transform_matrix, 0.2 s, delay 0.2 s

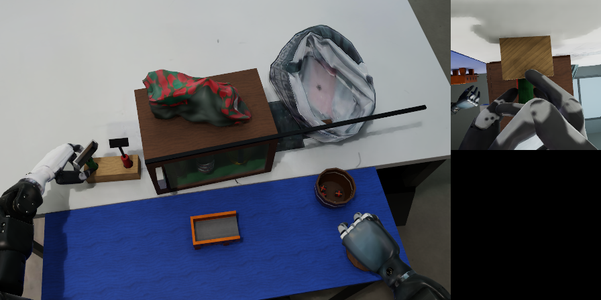R 369 -266 78, 26 16 -95, 63 72 30, 33, tips -74 87 152, -81 139 161, -83 101 130, -110 121 131, -97 103 84. L 607 306 56, 11 -91 -40, 99 9 9, 17, tips 65 100 153, 69 141 158, 74 111 130, 101 133 132, 88 112 84. Camera 140 38 957, 46 -5 -89, -11 -99 0
right matrix: -0.732 0.628 0.265 0.369 0.675 0.719 0.163 -0.266 -0.088 0.298 -0.951 0.078; gripper: 0.033; thumb: -0.074 0.087 0.152; index: -0.081 0.139 0.161; middle: -0.083 0.101 0.130; ring: -0.110 0.121 0.131; little: -0.097 0.103 0.084
left matrix: 0.045 0.993 0.113 0.607 0.407 0.085 -0.909 0.306 -0.912 0.087 -0.400 0.056; gripper: 0.017; thumb: 0.065 0.100 0.153; index: 0.069 0.141 0.158; middle: 0.074 0.111 0.130; ring: 0.101 0.133 0.132; little: 0.088 0.112 0.084

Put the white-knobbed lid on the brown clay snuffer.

right matrix: -0.732 0.627 0.265 0.369 0.675 0.719 0.163 -0.266 -0.088 0.299 -0.950 0.078; gripper: 0.032
left matrix: 0.052 0.992 0.116 0.608 0.407 0.085 -0.909 0.303 -0.912 0.095 -0.399 0.058; gripper: 0.033; thumb: 0.065 0.097 0.154; index: 0.069 0.146 0.160
